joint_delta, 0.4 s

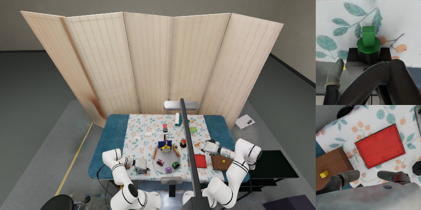R joints 58 -51 -43 -85 -104 82 1, 327 -328 184, -1 -1 -100, 52 86 -1, 32, tips 1 94 117, -11 125 144, -15 84 77, -31 79 71, -50 84 67. L joints -59 -86 44 -54 114 83 -6, 253 213 31, -49 -3 -87, 5 -100 0, 89, tips 33 75 140, 45 150 142, 39 79 81, 55 75 68, 71 79 61. Camera -112 74 1216, 70 -1 -72, -2 -100 -1

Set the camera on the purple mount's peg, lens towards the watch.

R500500500500500500500504t500500500i500499500 L503497500503500500502506i500500500
